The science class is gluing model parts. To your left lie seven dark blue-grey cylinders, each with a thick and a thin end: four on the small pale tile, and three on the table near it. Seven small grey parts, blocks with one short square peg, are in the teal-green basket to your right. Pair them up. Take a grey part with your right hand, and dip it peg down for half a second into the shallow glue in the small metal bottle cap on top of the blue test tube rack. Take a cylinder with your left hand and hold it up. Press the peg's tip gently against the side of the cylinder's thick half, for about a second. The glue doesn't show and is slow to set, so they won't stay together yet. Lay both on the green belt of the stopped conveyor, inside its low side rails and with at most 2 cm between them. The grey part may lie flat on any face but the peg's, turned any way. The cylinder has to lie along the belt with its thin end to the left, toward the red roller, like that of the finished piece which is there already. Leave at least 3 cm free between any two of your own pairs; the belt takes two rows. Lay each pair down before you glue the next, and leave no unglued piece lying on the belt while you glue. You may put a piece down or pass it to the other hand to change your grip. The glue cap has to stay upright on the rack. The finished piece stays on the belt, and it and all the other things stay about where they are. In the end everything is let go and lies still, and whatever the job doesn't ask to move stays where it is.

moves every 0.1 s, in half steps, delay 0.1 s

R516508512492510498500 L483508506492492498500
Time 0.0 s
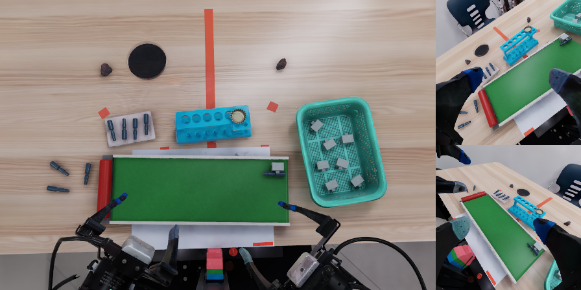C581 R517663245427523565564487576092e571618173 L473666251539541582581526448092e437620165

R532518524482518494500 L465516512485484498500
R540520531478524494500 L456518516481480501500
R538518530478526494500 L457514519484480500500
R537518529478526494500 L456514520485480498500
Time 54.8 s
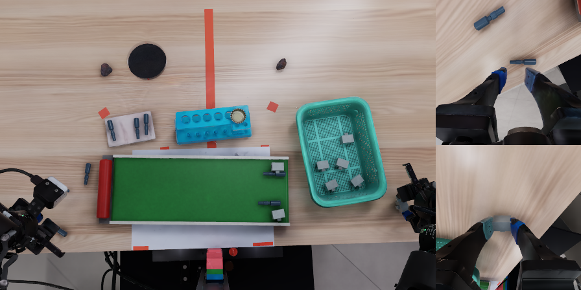C581 R598711253499600500535500406023e568643211 L416703244501600502574501433025e420630195

R496430507519488491490 L496502484494604503500
R494450503513488494490 L497502489496566502500
R483452509516486493490 L500500493497564501500
R474444513524482491490 L504500498498586499500e485468533
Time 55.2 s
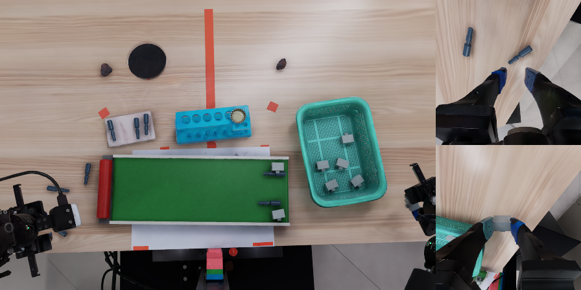C581 R598700255504599510543507410023e567644204 L415704243500600501522501402025e410617202

R481456509518486492490 L499498495497564501500
R474458513518484492490 L500498500498564499500
R463452520522480490490 L502500501498586499500
R468462516518484492490 L502500497498562499500
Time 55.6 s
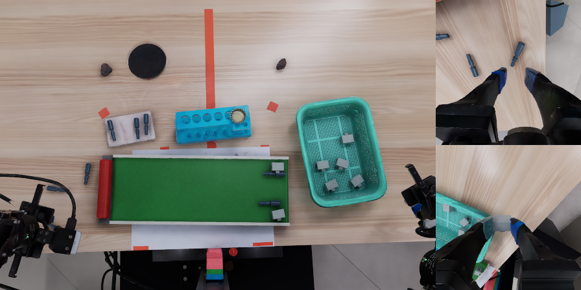C581 R592690257507597524553517417023e564644198 L415704242500600500467500406025e408613207

R464466518518484492490 L499500497494522490500
R455462522522480490490 L500500496487504478500
R462470517518484492490 L494500499490498485500
R458472520518484492490 L497502501490498485500
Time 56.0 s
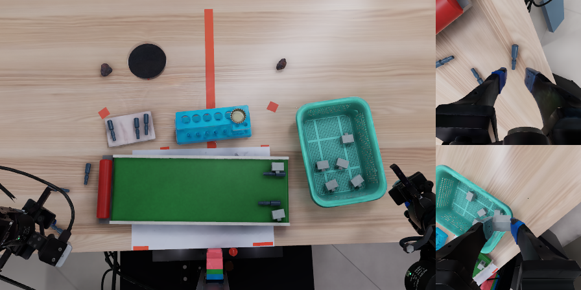C581 R585683262509592538563524427023e559644193 L416703242509599495450500413025e408613209

R448470525522480490490 L502502497487500478500
R454478519517482494490 L497502501491498483500
R456480520517484494490 L496502500490498485500
R447476527522480490490 L502502497487500478500e507516527
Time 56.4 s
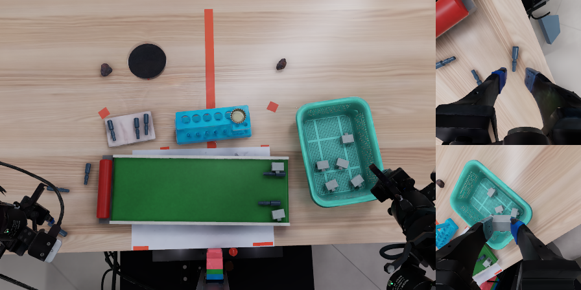C581 R577678266509585551573530438023e555644189 L416703242522597488451500413025e409615211

R451482520517482494490 L500502500490500485500e505510524
R452484518517484494490 L493512500
R445482526522482490490 L500522500
R449488519516484496490 L500520496
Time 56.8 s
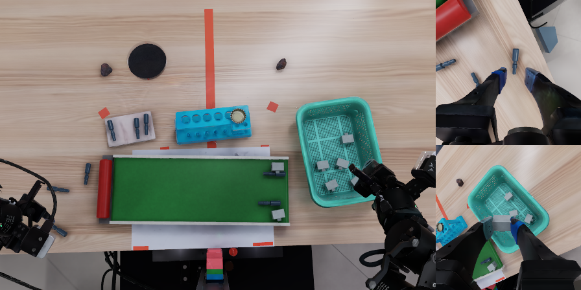C581 R568674271508576564581533452023e551644187 L416704242529594483451500413025e410618214

R451488520516484496490e498494487 L499508497
R444486528522480490490e501492487
R448492518516482493490
R452494518516484493490
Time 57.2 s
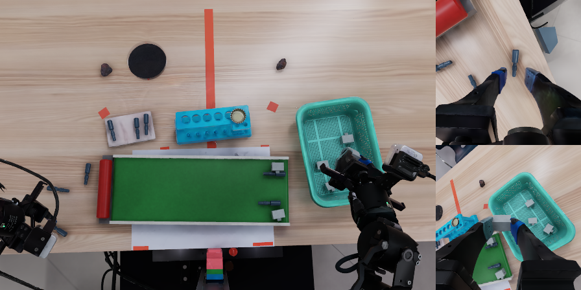C581 R558672276502567575588534467023e549644185 L416706242530594483451500413025e410619215

R444490525522480490490
R448496518515482495490
R452502518515484495490
R444498528521482492490e512502507
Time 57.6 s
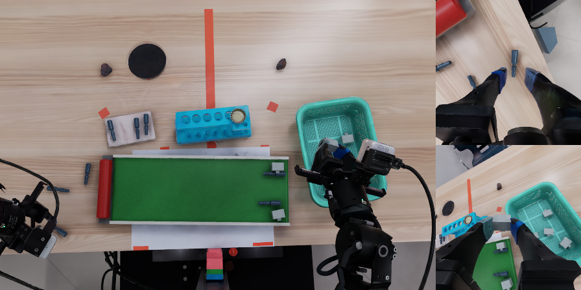C581 R548670281497556583593532482023e548644185 L416706242530594483450499413025e410619215

R448502521516484496490e517502507
R451502520516482493490
R446502529520480489490
R450502522516482493490
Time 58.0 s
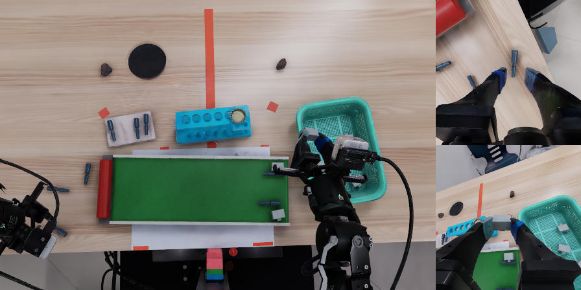C581 R538669286490545589596528496023e549644187 L416706241530594483450499413025e410619215

R453508521517484494490
R444508528522482490490
R451510520516484493490
R453512521516484493490e508510530
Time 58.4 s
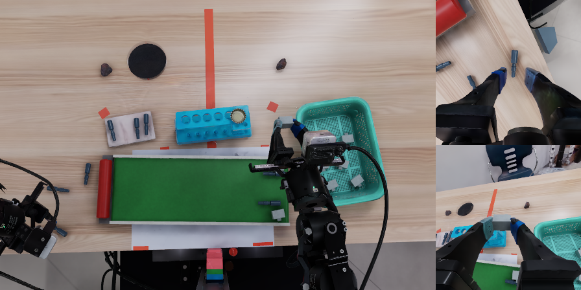C581 R528670291481533593597522512023e548647191 L416706241529594483450499413025e410619215

R445518526522480490490e509512540
R454516519516484493490
R463526515513486494490
R464526518517484491490 Le498492508
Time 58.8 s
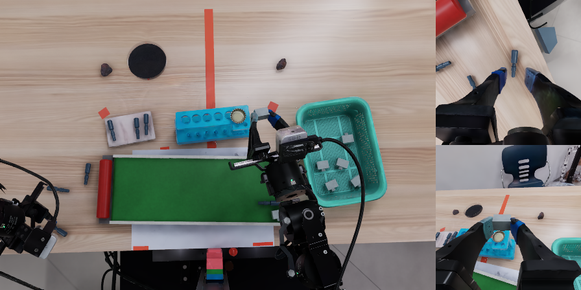C581 R519672295472522594596515525023e548649197 L416706241529594483450499413025e410619215

R459530518514484492490 Le498492508
R475518511509492496490
R484520504506492497490
R489522503509492496490
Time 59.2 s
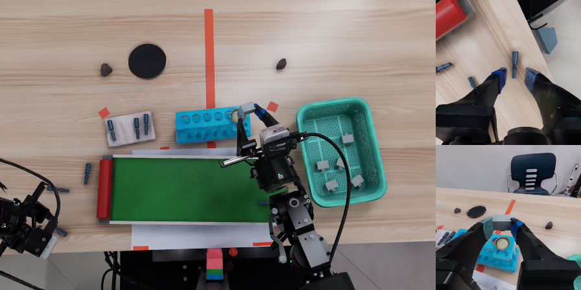C581 R513676298465514593594508534023e547650203 L416706242530594482450500413025e410619216

R491526504508492495490
R492522505505494496490e509502524
R492516502505494496490e508500521
R496516502506494497490
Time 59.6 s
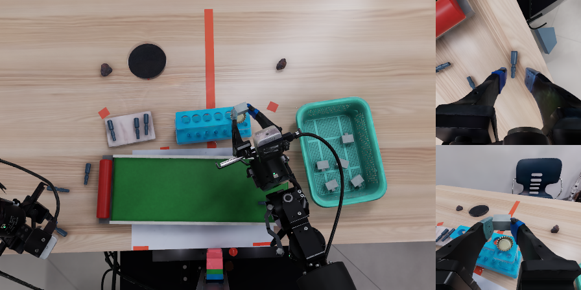C581 R510680299460510591592504539023e547651207 L416706241530594482450499413025e410618216

R501518503505496496490
R496518502505496496490
R495510501504496498490
R498506499
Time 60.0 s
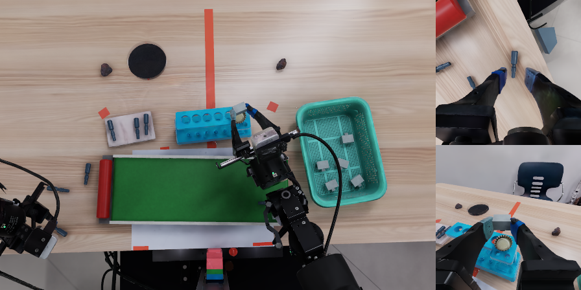C581 R510682300459507591591501541023e548651210 L416706241530594482450499413025e410618216

R498502499
hold
hold
hold
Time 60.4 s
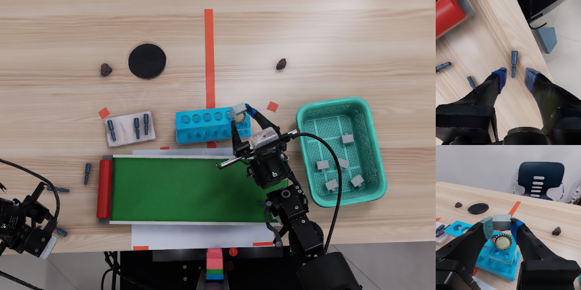C581 R510683300458507591591500542023e548651210 L416706241530594482450499413025e410618216

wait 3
L496506502
L492512505
L495514504
L499516502499502497500
